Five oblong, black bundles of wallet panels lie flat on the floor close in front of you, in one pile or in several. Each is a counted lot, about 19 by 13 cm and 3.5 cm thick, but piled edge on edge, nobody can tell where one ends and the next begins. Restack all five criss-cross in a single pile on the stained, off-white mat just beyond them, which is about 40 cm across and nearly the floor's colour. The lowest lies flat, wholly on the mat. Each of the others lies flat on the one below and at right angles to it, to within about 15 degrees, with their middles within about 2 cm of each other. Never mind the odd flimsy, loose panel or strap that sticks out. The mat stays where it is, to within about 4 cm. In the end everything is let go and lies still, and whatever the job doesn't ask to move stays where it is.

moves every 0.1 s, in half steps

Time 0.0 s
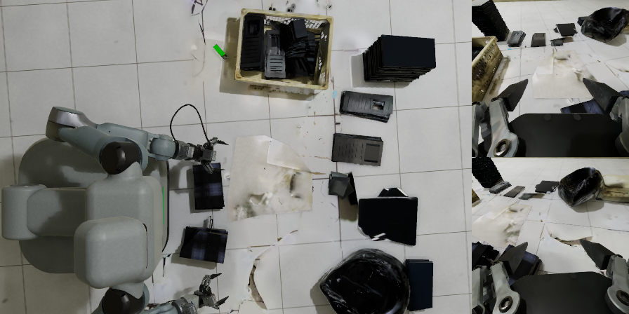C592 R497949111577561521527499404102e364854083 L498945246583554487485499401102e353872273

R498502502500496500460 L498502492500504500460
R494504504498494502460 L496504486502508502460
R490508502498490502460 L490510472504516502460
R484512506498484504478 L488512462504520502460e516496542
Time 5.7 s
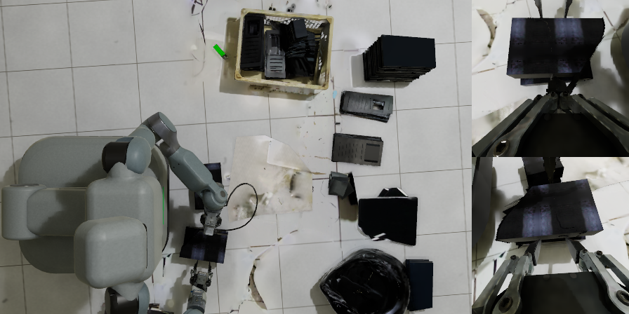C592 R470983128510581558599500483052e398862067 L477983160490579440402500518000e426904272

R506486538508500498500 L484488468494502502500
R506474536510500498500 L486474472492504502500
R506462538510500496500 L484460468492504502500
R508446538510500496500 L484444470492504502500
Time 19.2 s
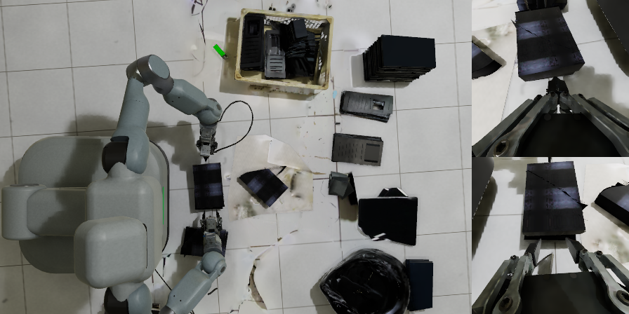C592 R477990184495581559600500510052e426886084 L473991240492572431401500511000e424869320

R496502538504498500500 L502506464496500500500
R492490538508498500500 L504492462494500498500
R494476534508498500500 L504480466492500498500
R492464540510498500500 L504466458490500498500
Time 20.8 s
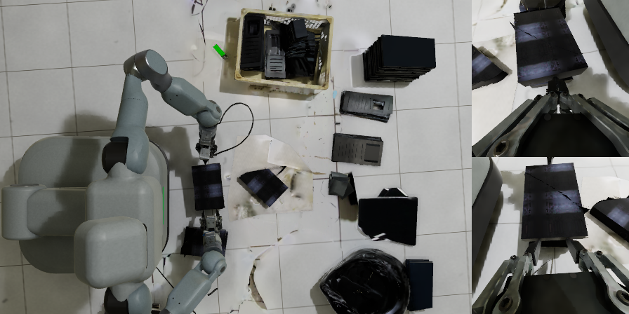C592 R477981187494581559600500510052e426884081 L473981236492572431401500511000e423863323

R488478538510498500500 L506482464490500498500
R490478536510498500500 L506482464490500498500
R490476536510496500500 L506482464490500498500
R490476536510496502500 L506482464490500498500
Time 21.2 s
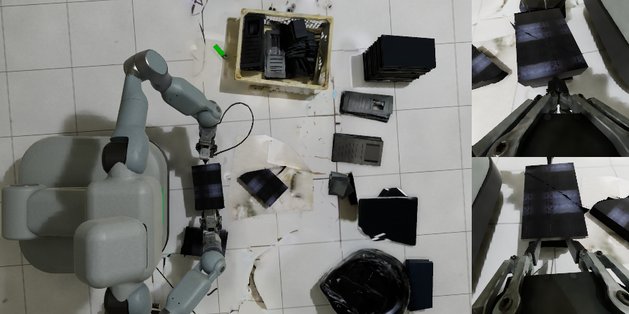C592 R477981187494581559600500510052e426884081 L473981236492572431401500511000e423863323

R490476536510496502500 L506482464492502498500
R490478538510498500500 L506482464492502498500
R490478538510498500500 L508482464492500498500
R496478538510500500500 L516484464492502496500
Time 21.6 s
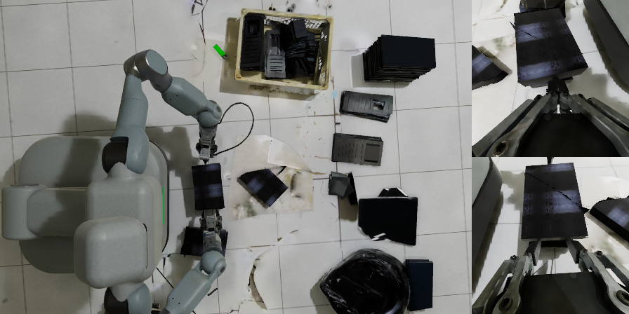C592 R477981187494581559600500510052e426884081 L473981236492572431401500511000e423864323

R502478536510504500500 L526484464494506494500
R512478538510510500500 L544484466496510490500
R518478538512512502500 L554486466498512490500
R530478540512516500500 L568488466502514488500
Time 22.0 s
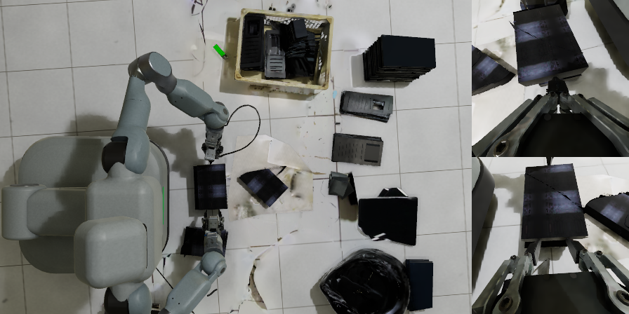C592 R481981187499580560600500502052e425885082 L481981237491575434402504518000e427866321

R538478538512520500500 L578488464502516486500
R522478538512512500500 L552486462498510490500
R524478540512512500500 L550488462498512490500
R530478542512518500500 L558492462500516488500
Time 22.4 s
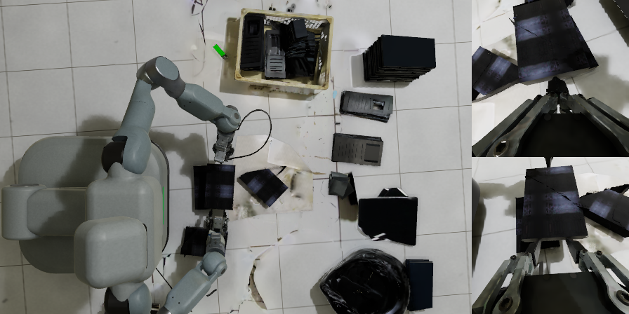C592 R487982187506579561599500490052e423886084 L493982237491579440404510527000e433870317

R538476540512520498500 L570488458498516486500
R540476540512518498500 L566490458498516486500
R540476542512520498500 L564494458500518486500
R542474542512520496500 L562492458500516488500
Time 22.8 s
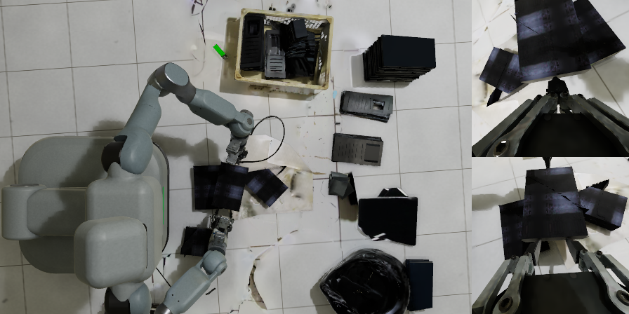C592 R495982188516578560597499475052e421889086 L508982236494583445409517537000e441874312

R544474542512518496500 L562492456498516488500
R548474542512520498500 L562496456498518486500e540528458
R548474542512520496500 L560496454498518486500e540526458
R550474542512520496500 L560494452496516488500
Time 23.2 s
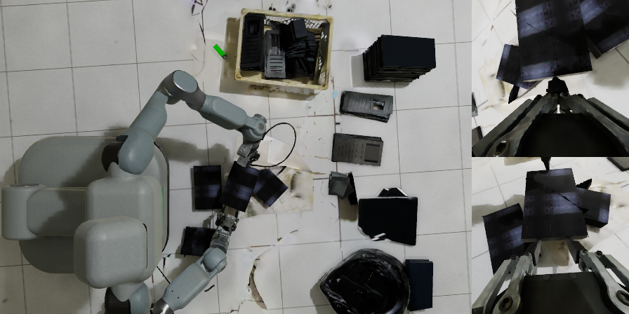C592 R503983189525577558592499462052e419892091 L522982235497586449415524546000e449877306

R552472544514520496500 L562494452496518486500
R552472542512520494500 L556498452498518488500
R552472542512520494500 L554500452498516488500
R556470542512522494500 L556500450496518486500
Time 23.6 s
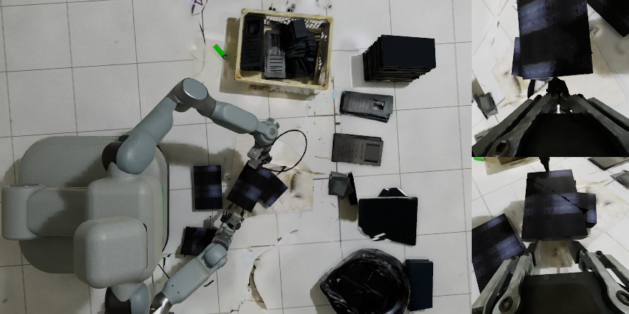C592 R510983191533576556587499450052e418895096 L535983234501588452421530553000e457878300

R556468540512520494500 L550500452496516488500
R558470540512520494500 L550502452496516488500
R562472540510522494500 L552506450496518488500
R550470538510516494500 L532504454496514492500
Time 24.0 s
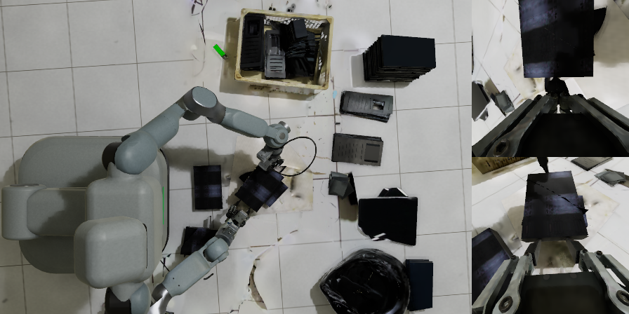C592 R518984193542575551577499437052e416900104 L551983232507588454430537561000e466878292

R546476536510512492500 L522512456496512494500
R550486534510514492500 L522524454496514494500
R544494534510510492500 L514530456496512496500
R538494532510506494500 L500532460494510498500
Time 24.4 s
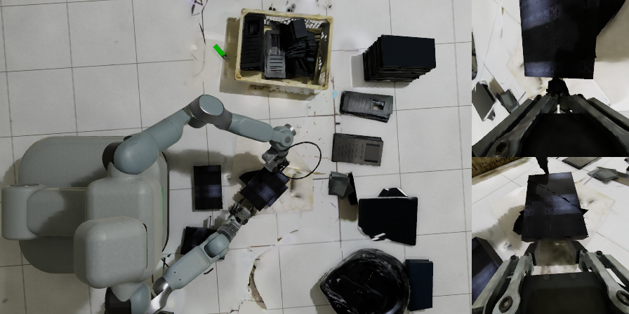C592 R522988195547574548572499431052e416902109 L558987230510588454435541564000e472878286

R532490530508504494500 L488530462494508502500e522498470
R530484530508502492500 L486522462494508502500e520496476
R528480528508500492500 L486514468496508502500
R524480522506500494500 L482510470498506502500
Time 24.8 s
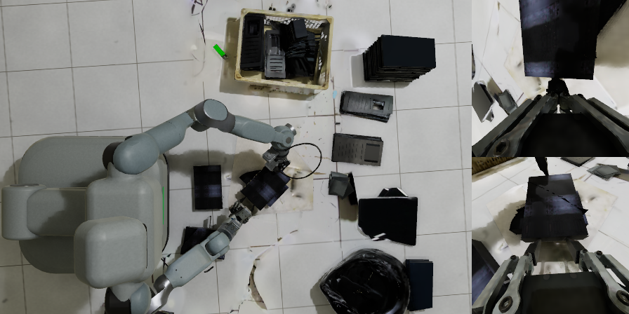C592 R524991195548574548571500430052e417903111 L560991231511588454435541564000e475878283

R514486514502500496500 L488506480498504502500
R506494506500500498500 L494506492500502502500
R496498496500500500500 L502504504502502500500
R486504486500502502500 L512504516
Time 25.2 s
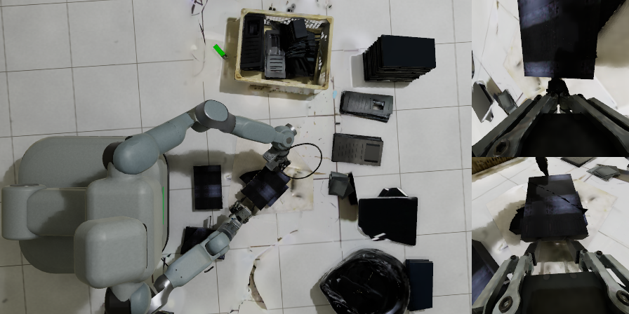C592 R523991195548574548571499430052e417903111 L560991231510588454436541564000e475877282

R480484480 L518482520e518478506
R478462478 L522460526e514470524
R490442486 L518446522
R496436492 L512442510
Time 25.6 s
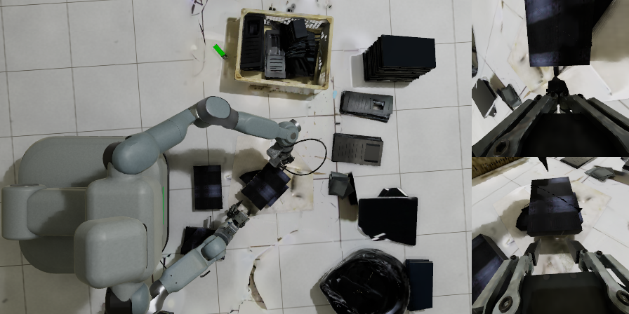C592 R519985192547574547571500430052e413901106 L563985235510588454435541565000e477873285

R498446496e496488474 L508450500
R500456496e500488476 L510456500
R498476500 L506476500
R500488502 L504490500
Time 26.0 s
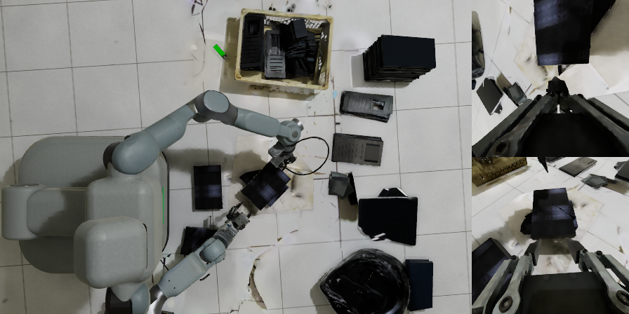C592 R519977191548574548571500429052e412899102 L564977235510588454436541565000e476871290

hold
hold
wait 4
R496500492500498500500 L492500494500498502500
R492500486500496500500 L484500488500498504500
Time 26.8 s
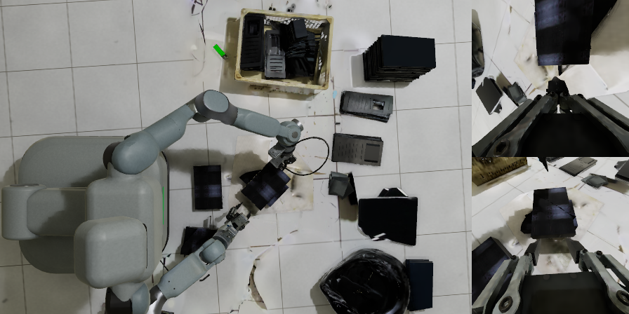C592 R519977190547574548571500430052e412898102 L563977235510589455435540564000e476870290

R484502472498492500500 L466502474500498506500
R478500464498492502500 L454502466500498508500
R474500454498490502500 L442502456498498512500
R472498452500488500500 L440500450498498512500
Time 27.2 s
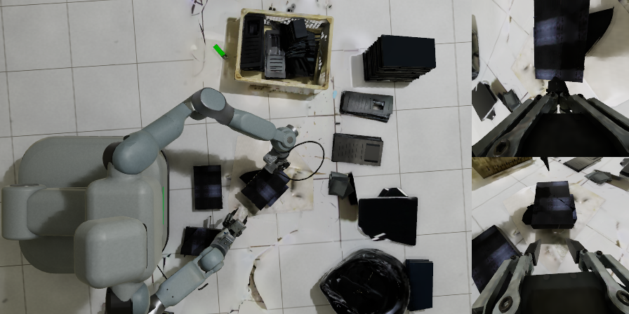C592 R514977182543575550576500435052e411893094 L554977228505589455430536562000e473872292

R478500458498492500500 L452500460498498508500
R478502458498492500500 L452500460496498508500
R474498460500490500500e500464456 L446502458498496512500
R472502448498490502500 L440502452498498512500
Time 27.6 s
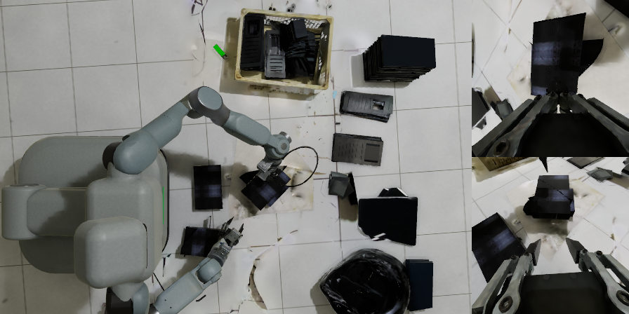C592 R509977173540576552580500440052e410887085 L544977221500589454426531560000e470874294

R468502454498488502500 L440502448496498512500
R466500456498488502500 L438502450496496512500
R470502454498488500500 L440502454498496510500
R472500454498488500500 L440500450496498510500
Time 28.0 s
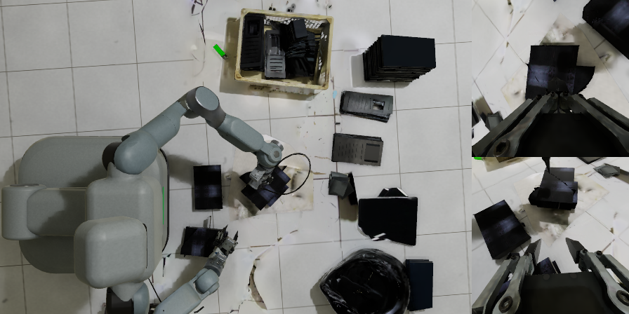C592 R502977165534577555585500447052e409880077 L533978211494588452422526557000e467876294

R470502452498490502500 L440500450496498512500
R472502450498490502500 L440502452496496512500
R472502452498490500500 L440500446496496512500
R470504450498490500500 L438502446496496512500
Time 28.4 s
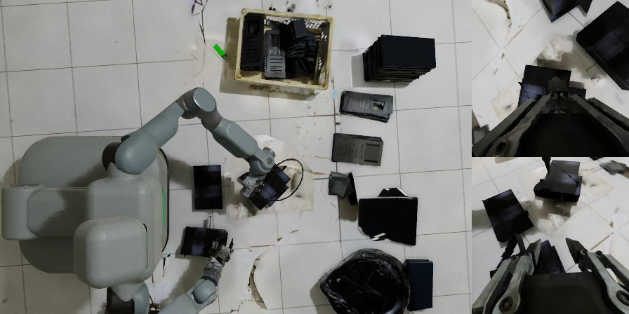C592 R496977156530577556589500454052e409872072 L522978202489586450418521553000e464879293

R468504452498490502500 L442500446496496512500
R470504452498488502500 L440502448496496512500
R472502454498488500500 L440502448494496512500
R472504452496490500500 L440502448494496510500
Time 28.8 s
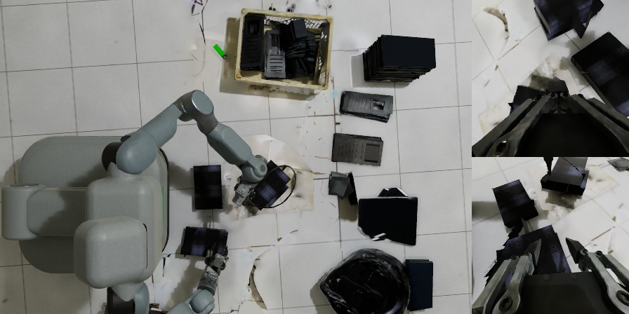C592 R490978147524578558592500461052e409866067 L511979193484583447415515550000e461882291

R468506454496490502500 L442504448496496510500
R468506454498488502500 L440502444494496512500
R470506454498490500500 L440502446494496512500
R470506450496490500500 L440506450494494512500
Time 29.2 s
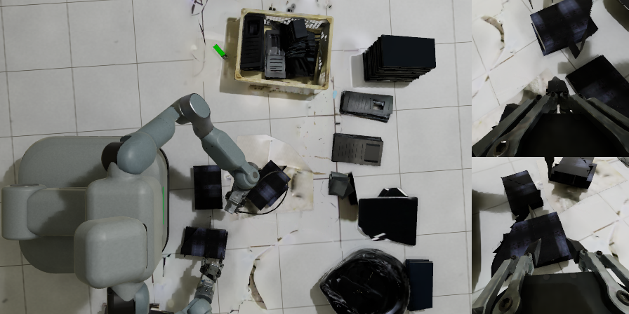C592 R484978140520579558595500467052e409860064 L501979184480580444412511546000e459886289

R466506452496488500500 L440504446494494512500
R470506456498490500500 L442504448494494510500
R472506460498490502500 L448504450494496508500
R474506462498490502500 L450504458496496510500
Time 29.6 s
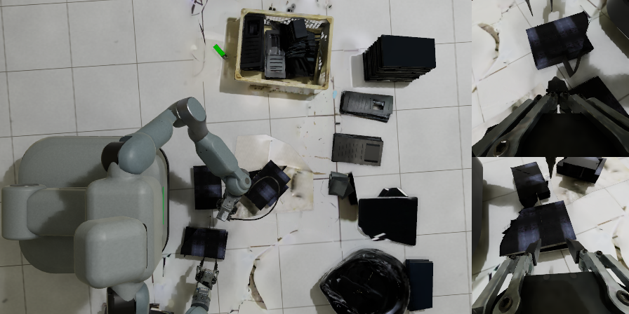C592 R478979131515580559597500476052e409855062 L490980174477576440409505542000e455890286

R478506466498492500500 L458502462496496508500
R486504480 L474502476
R486504484498496500500 L478502480498498504500
R488502486 L480502480
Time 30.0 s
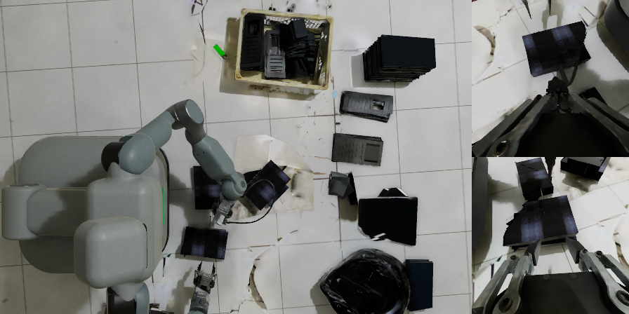C592 R475979127513580559598500479052e409853061 L485981170476575438408503539000e453892284

R486504484498496500500 L478500478498498504500
R488504486 L480500482e486512490
R490502488 L484502486498500504500
R492502490500496500500 L486500486
